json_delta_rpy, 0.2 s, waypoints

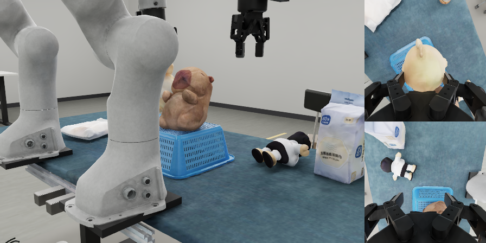R 336 -310 323, 0 1 -100, -100 -2 0, 82. L 316 34 305, 9 -4 -99, 88 -46 10, 72. Camera -433 -838 342, 69 70 -21, 71 -70 0

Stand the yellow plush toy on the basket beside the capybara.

{"left": {"position": {"x": -23.6, "y": -10.3, "z": -2.0}, "rotation": {"roll": 0.0, "pitch": -0.6, "yaw": -3.8}, "grip": 0.38}}
